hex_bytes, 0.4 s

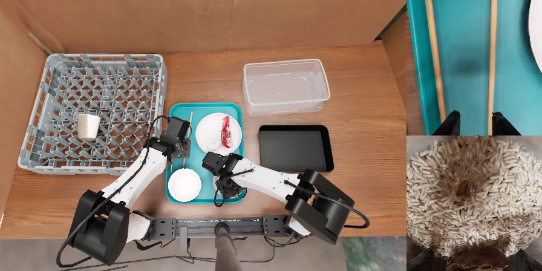R 84 880 94, 8 99 -13, 88 0 48, 53. L -112 835 244, 4 94 33, 99 0 -12, 24. Camera 914, -3 95 32, 100 3 0

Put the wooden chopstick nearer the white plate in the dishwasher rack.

80080080080080080093C8998919D77A6804806BF1
